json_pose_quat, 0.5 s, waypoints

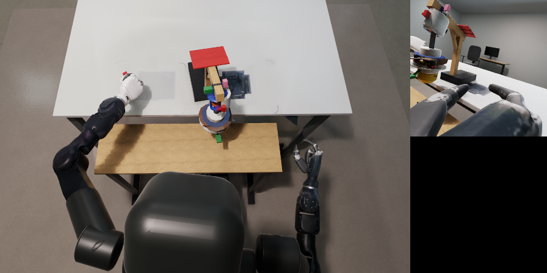R 380 -377 144, 77 62 14, 59 -78 21, 26, tips -1 90 168, 6 138 173, -6 102 117, -26 105 118, -44 107 116. L 637 304 82, 66 38 -65, 57 -81 11, 66, tips -6 64 181, -5 148 188, 9 98 122, 27 101 123, 45 104 119. Camera 12 -37 1085, 37 1 -93, 4 -100 0
{"right": {"position": [0.380, -0.377, 0.144], "rotation": [0.174, -0.591, -0.281, -0.736], "gripper": 0.026, "thumb": [-0.001, 0.090, 0.168], "index": [0.006, 0.138, 0.173], "middle": [-0.006, 0.102, 0.117], "ring": [-0.026, 0.105, 0.118], "little": [-0.044, 0.107, 0.116]}, "left": {"position": [0.637, 0.304, 0.082], "rotation": [0.078, -0.858, -0.295, -0.413], "gripper": 0.066, "thumb": [-0.006, 0.064, 0.181], "index": [-0.005, 0.148, 0.188], "middle": [0.009, 0.098, 0.122], "ring": [0.027, 0.101, 0.123], "little": [0.045, 0.104, 0.119]}}

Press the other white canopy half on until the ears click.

{"right": {"rotation": [0.174, -0.591, -0.280, -0.736], "gripper": 0.032, "index": [0.006, 0.137, 0.173]}, "left": {"position": [0.541, 0.226, 0.181], "rotation": [-0.194, -0.838, -0.365, -0.356], "gripper": 0.020}}
